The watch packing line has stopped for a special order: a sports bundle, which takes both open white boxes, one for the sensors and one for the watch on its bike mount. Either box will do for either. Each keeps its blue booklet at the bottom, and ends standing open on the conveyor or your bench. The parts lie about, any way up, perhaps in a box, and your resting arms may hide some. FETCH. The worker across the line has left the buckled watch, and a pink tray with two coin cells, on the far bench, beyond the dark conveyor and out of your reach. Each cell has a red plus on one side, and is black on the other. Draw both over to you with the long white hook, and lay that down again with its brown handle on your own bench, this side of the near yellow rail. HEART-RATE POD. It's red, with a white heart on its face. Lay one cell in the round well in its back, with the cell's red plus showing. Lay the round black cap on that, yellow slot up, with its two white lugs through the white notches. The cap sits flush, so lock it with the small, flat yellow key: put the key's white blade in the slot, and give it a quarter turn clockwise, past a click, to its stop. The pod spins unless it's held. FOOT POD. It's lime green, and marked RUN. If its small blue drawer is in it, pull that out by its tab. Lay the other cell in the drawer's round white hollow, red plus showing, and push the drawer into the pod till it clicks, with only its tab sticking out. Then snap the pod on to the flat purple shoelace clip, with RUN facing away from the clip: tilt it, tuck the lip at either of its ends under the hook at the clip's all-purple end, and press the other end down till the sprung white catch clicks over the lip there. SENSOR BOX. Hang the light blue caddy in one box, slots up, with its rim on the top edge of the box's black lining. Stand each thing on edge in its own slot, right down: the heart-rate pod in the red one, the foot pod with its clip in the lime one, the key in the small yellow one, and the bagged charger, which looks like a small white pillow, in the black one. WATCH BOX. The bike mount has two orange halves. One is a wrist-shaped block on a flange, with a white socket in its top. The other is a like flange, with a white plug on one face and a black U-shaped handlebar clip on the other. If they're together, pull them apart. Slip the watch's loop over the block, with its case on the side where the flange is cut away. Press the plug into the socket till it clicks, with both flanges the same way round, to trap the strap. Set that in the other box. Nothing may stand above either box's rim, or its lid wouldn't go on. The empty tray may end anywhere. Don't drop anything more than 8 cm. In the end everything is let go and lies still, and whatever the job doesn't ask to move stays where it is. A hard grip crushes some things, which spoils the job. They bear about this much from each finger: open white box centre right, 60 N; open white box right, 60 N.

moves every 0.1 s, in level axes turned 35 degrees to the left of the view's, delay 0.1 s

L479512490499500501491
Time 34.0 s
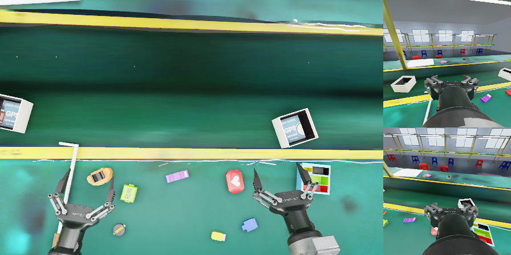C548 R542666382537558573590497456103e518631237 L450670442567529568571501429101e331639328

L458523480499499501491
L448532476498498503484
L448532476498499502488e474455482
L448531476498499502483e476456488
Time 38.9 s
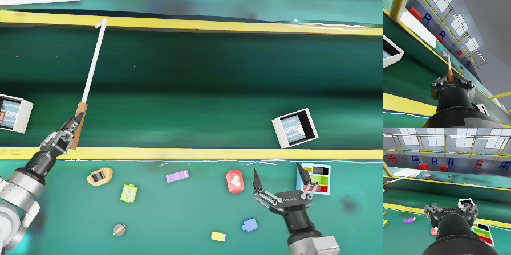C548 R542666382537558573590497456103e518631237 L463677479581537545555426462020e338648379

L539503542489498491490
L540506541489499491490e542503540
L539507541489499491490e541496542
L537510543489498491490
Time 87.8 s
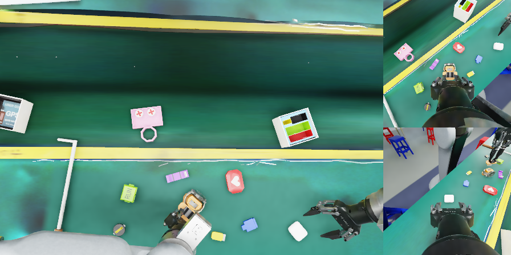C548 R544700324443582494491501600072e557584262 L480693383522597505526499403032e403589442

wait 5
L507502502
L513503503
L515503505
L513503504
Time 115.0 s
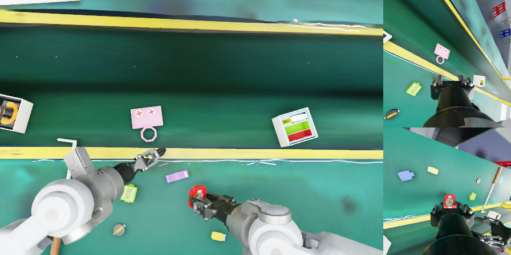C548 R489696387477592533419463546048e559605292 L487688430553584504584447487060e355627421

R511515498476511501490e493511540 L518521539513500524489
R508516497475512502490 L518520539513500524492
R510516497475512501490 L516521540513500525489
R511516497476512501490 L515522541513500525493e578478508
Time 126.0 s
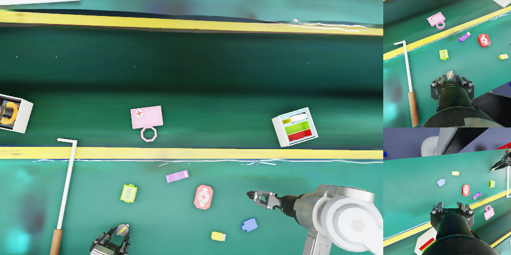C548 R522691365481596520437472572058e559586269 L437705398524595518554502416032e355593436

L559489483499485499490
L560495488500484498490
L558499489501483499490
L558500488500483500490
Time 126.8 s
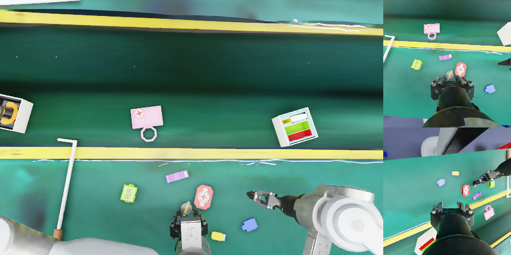C548 R522691365481596520437472572058e559586269 L483702384515595526586500450032e410614433

L532509500501489500490
L510503502500496500490
L500501503
hold
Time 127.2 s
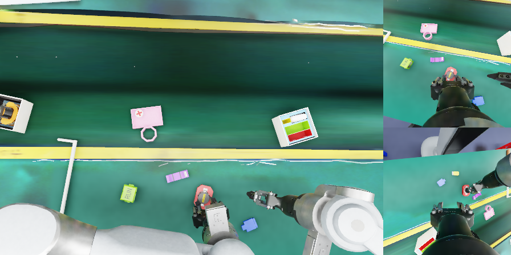C548 R522691365481596520437472572058e559586269 L494705383512595529592501460032e423615427

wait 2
L501501500
L501503500500499501490
L501504500e510485502
L500503500e511480504
L502503505
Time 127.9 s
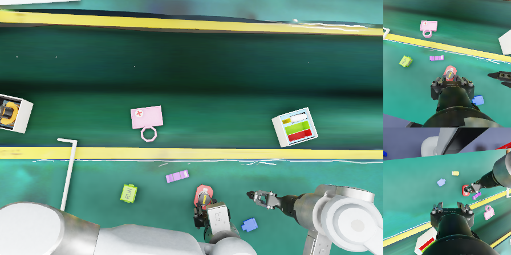C548 R522691365481596520437472572058e559586269 L495706382510596528592501461032e425613427

L500506503
L500504502e503492502
L499503501e503492502
L499503501
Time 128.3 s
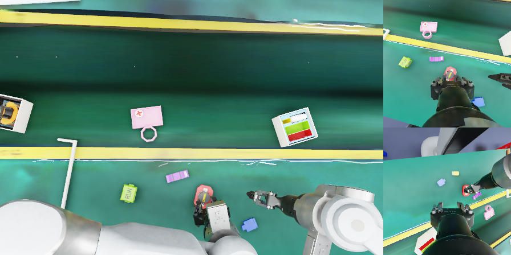C548 R522691365481596520437472572058e559586269 L495707383511595528592501461032e427610427

L499503501
L499503501
L499503501
L499503501
L499503501
L499503501
L499503501
L499503501
L499503501
L499503501
L499499500
L500496500
L499497501
L500499502e505488502
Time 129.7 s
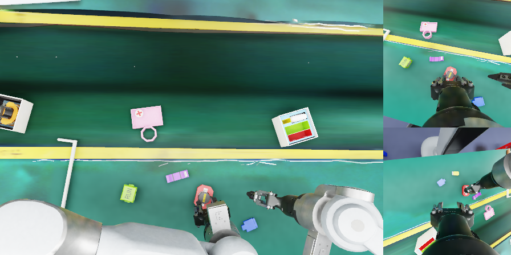C548 R522691365481596520437472572058e559586269 L495706383510595528592502461032e428609427

L500502502e505489502
L501504503
L499504502
L500502501
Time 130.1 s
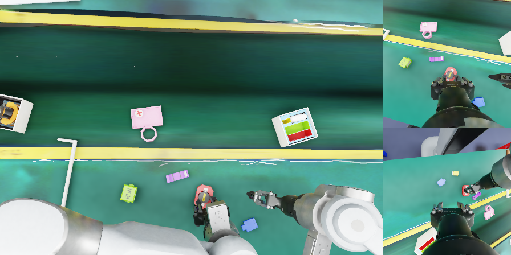C548 R522691365481596520437472572058e559586269 L495707383510595528592502461032e429606428

hold
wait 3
L499501500500500500514
L500500500500500500510
L500500500500500500508
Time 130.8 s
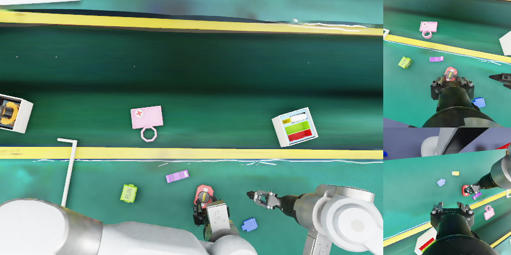C548 R522691365481596520437472572058e559586269 L495707383510595528592502461037e429606427

hold
hold
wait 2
L499487497501505500500
L498475495503509500500
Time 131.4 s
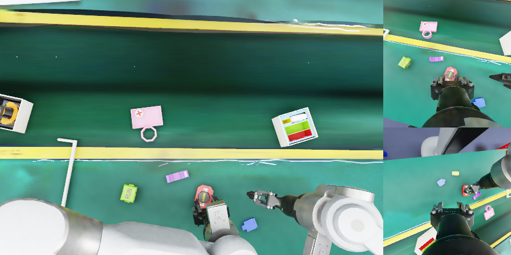C548 R522691365481596520437472572058e559586269 L495707383511595529592502460041e429606428

L499480493507522498500
L500492492510533497500
L495499490512537498500
L496498491512537497500
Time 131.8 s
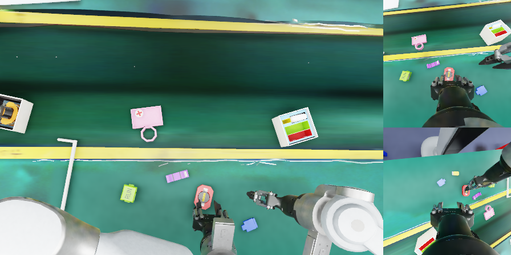C548 R522691365481596520437472572058e559586269 L495701381525591533573505431041e431598429

L495499490511536498500
L495499492512536498500
L496498492512536497500e489493508
L494499492512536498500e481500512
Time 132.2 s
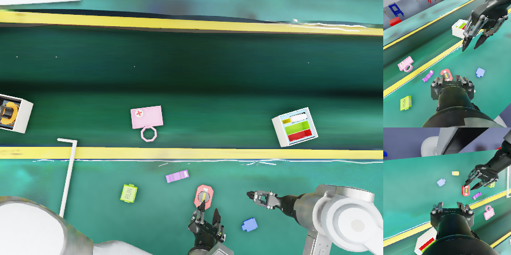C548 R522691365481596520437472572058e559586269 L496700378548583529527518405041e433588430

L491502491511535499500
L493500492512535498500
L495499496513535498500e483486510
L495500494512535498500e478490512
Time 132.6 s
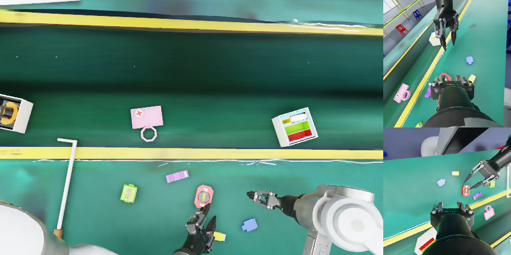C548 R522691365481596520437472572058e559586269 L495699374563576513477535409041e429583432

L494502496511533498500
L495500496513534497500
L497500498514535497500e496475501
L497501497513535498500e491480503
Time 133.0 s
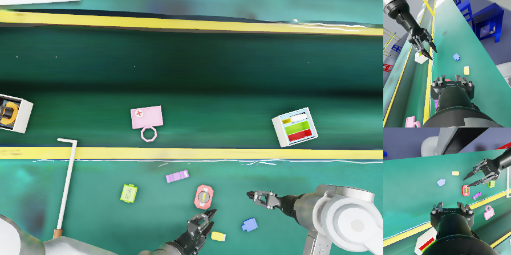C548 R522691365481596520437472572058e559586269 L494699369568573490437550440041e427573434

L499500501513533497500
L500499499514534496500
L499500498516534495500e506480493
L499499498516535495500e500487497
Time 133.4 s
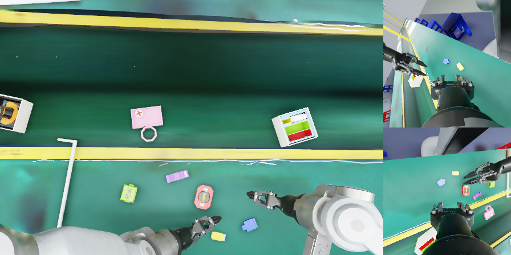C548 R522691365481596520437472572058e559586269 L492699366561573469421561491041e430563431

L501498498516534494500
L503497497517534493500
L499500495518534494500e513485487
L500499496518535493500e506489492
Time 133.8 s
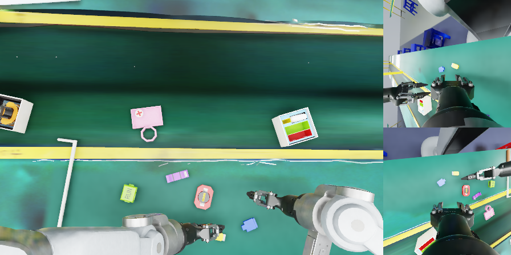C548 R522691365481596520437472572058e559586269 L491699362548578459437563545041e435556425

L503497494516534493500
L502497493517535493500
L501498493518535493500e499498500
L502497493517534492500e495504505
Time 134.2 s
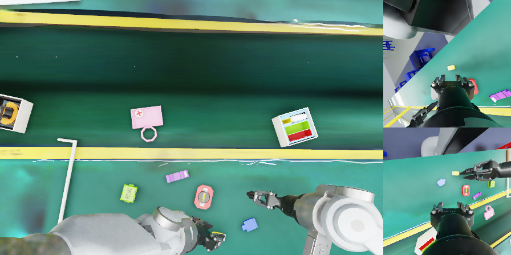C548 R522691365481596520437472572058e559586269 L490699360532585459479549584041e439552421

L503496490516535492500
L501497490516535493500
L501497490516535493500e499511505
L501497489516534493500e498517508
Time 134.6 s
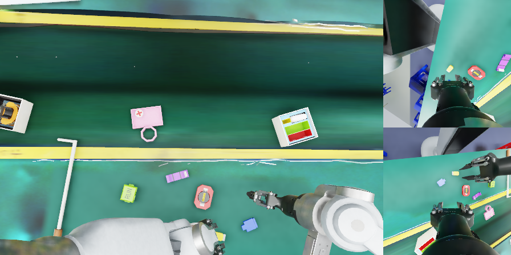C548 R522691365481596520437472572058e559586269 L489699357521592467532525591041e439553421

L500497487516534493500
L499497486516535494500
L498498490508520497500e500517505
L499498492500504499500e497509505
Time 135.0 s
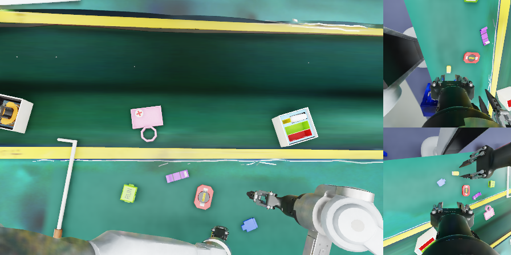C548 R522691365481596520437472572058e559586269 L489698354517597481573501568041e440559422

hold
L500499498
L500499498
L500499498
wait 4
L500515500500500500490
